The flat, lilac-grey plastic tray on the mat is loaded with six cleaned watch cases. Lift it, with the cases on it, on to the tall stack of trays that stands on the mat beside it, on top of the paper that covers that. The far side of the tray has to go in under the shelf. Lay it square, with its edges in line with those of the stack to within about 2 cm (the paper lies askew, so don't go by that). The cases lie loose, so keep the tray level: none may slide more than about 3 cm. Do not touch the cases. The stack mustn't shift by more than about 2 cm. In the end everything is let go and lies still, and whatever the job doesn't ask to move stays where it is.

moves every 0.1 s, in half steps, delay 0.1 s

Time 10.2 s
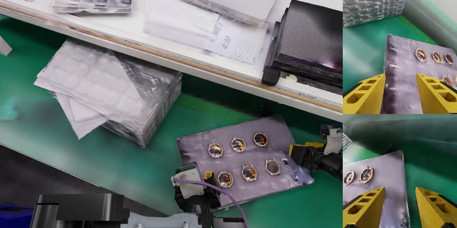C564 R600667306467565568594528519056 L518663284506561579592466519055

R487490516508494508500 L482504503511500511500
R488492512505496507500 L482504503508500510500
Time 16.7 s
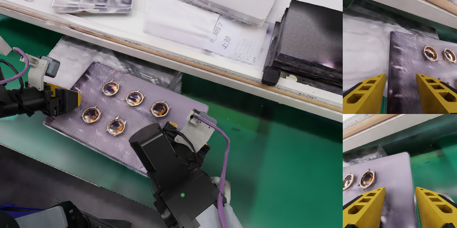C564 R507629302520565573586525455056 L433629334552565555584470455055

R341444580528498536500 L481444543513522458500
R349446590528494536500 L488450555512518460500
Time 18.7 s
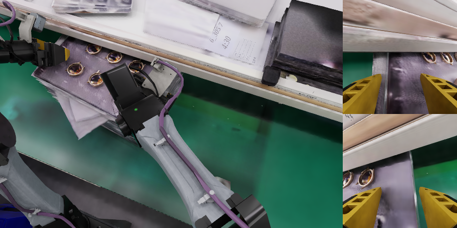C564 R490635337518565574584528454075 L417631373557559557581470450075

R531478485509506501513 L464498508500502496513
R533464480508506499500 L460492504
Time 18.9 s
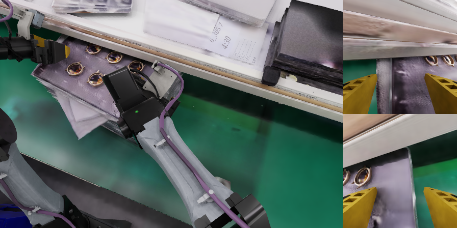C564 R491637336518565574584528454090 L415631375557559557581471450089

R522426454508504499500 L462450472
R509392429508506499500 L463400448509504496500
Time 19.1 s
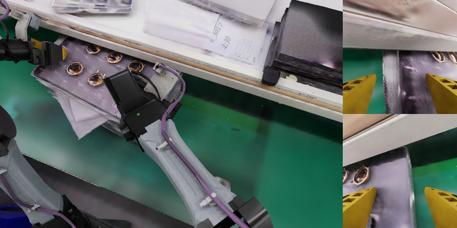C564 R492636335518565573584528454092 L412633374557562555582467452092

R509394438508506499500 L472402455514504496500
R506408456513506501500 L489418468516506497500
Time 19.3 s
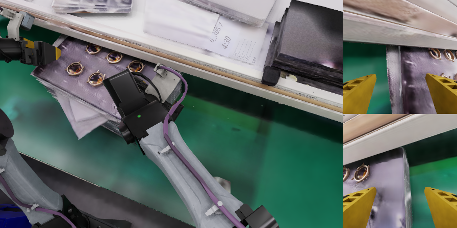C564 R492633331518567572585526454092 L408630371556563554582467454092

R514434481513510501500 L508436484518508497500
R523452493513512499500 L513436495521508498500
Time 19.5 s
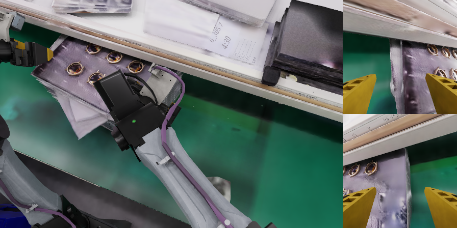C564 R490629328517567572586526456092 L406629368556564553582465455092

R524452496515512500500 L511434500523506497500
R522450500516512502500 L510434502523506499500
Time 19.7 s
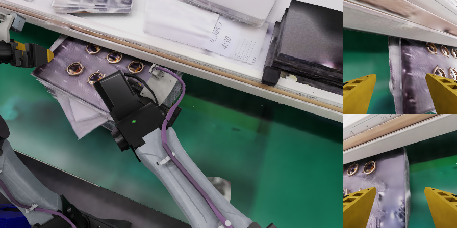C564 R490629327517568572586525455092 L406629368556564552582465455092

R520450500516512502500 L510436502523506499500
R517458499513510501500 L509448505519504499500
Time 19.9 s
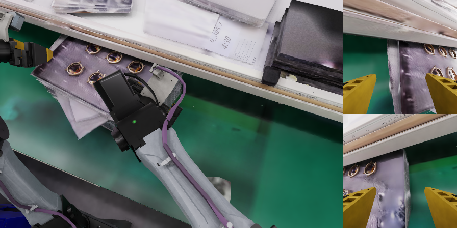C564 R491627327518566573585527455092 L407626368557562554582466453092

R511476500508506499500 L504468505512502497500
R505492502 L502490506506502498500
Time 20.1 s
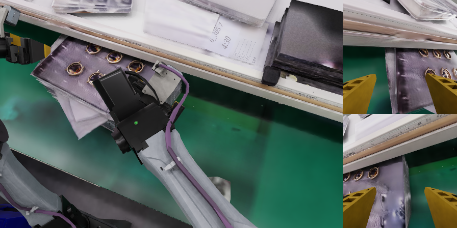C564 R493623327520563575584529453092 L408621367557559556581469450092

R499504503 L500504504
R496506502 L497510503
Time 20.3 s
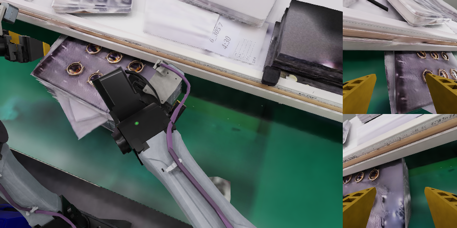C564 R493622327521562575583529453092 L408620368558558557580469449092

R496506502 L497510503
R496506502 L497512503
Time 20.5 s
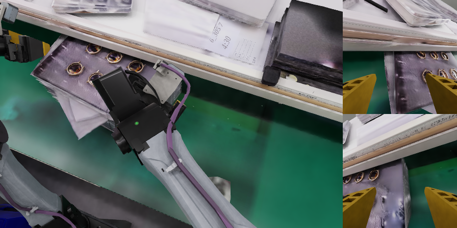C564 R493622327521562575583529453092 L408620368558558557580469449092

R496506502 L499512503
R496506502 L496512502
R496506502 L496512502
R496506502 L496510502
R496506502 L498510501
R496506502 L498512501
R496506502 L498512501
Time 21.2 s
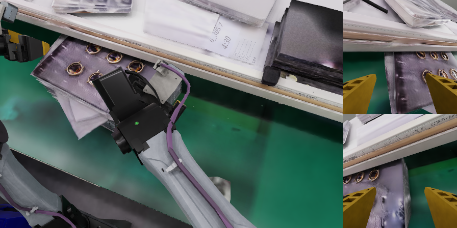C564 R493622327521562575583529453092 L408619368558558557580470449092

R496506502 L498512501
R496506502 L500510500
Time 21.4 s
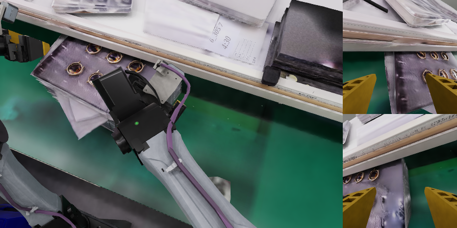C564 R493622327521562575583529453092 L408620368559558557580469449092

R496504502 L500506500
R496504502
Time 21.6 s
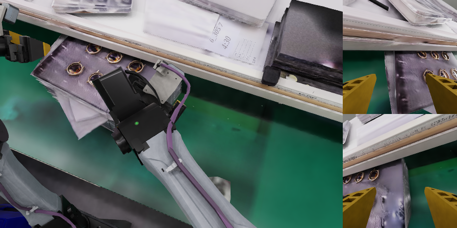C564 R493622327521562575583529453092 L408620368559558557580469449092

R496506502
R496504502
R496504502
R496504502
R496504502
R496504502
R496504502
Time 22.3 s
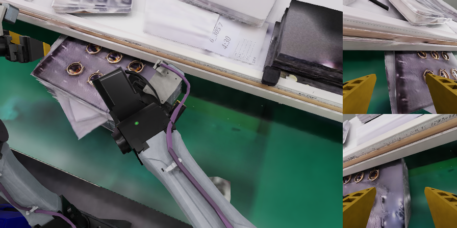C564 R493622327521562575583529453092 L408621368559558557580469449092

hold
hold
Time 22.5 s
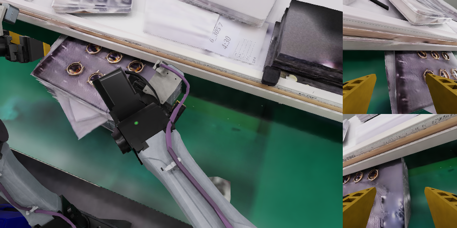C564 R493623327521563575583528453092 L408621368559558557580469449092

hold
hold
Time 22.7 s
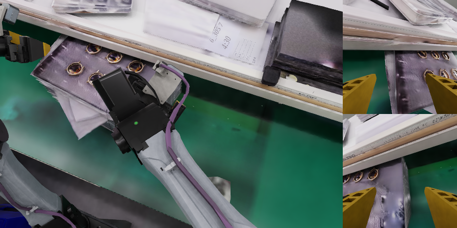C564 R493623327521563575583528453092 L408621368558558557580469449092

done
